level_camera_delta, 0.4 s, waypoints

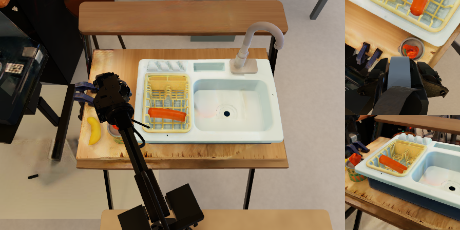R -143 599 309, -13 97 19, 40 22 -89, 50. Camera 723, 0 90 44, 100 0 0

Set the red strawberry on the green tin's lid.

R501497498500499500501
